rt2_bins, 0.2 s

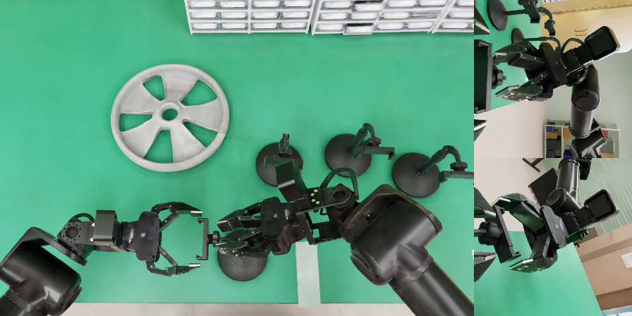R 430 48 207, -17 93 -32, 91 3 -41, 38. L 424 89 204, 3 -99 -10, -100 -3 -3, 86. Camera 296 13 947, 36 3 -93, 4 -100 -1

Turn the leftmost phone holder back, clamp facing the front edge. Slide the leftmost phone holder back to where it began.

0 129 110 134 130 102 127 137 127 136 122 131 128 127 41
